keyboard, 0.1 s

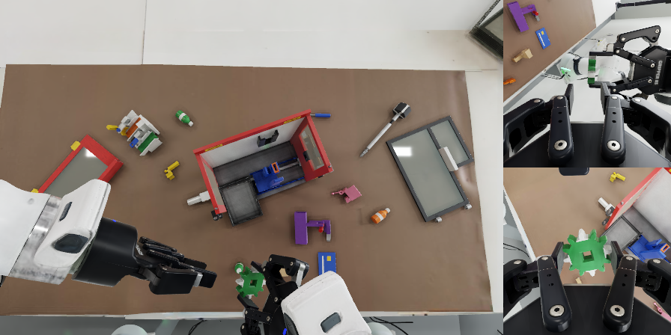R 9 464 -119, -43 88 18, 41 1 91, 52. L -65 429 -97, 77 55 -32, 51 -84 -21, 36. Camera 890, 2 99 14, 100 -2 0

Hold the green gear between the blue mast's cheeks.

R> r1 w1 x40
